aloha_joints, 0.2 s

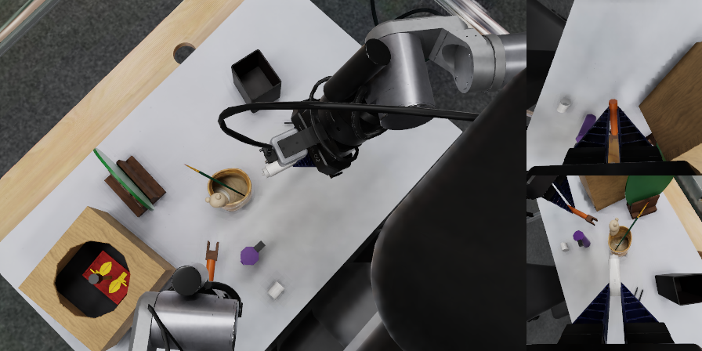R joints -10 -44 37 -120 -43 64 -114, 254 -100 134, 17 47 -86, 94 -34 0, 20. L joints -11 38 -46 -111 26 81 -89, 209 169 58, 2 1 -100, 80 60 2, 15. Camera 176 60 995, 11 -12 -99, -74 -68 0
[-0.192, 0.660, -0.796, -1.932, 0.445, 1.407, -1.562, 0.14, -0.167, -0.769, 0.642, -2.094, -0.752, 1.121, -1.989, 0.19]

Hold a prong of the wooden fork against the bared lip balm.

[-0.122, 0.632, -0.765, -1.837, 0.410, 1.308, -1.627, 0.00, -0.167, -0.769, 0.642, -2.094, -0.752, 1.121, -1.989, 0.00]
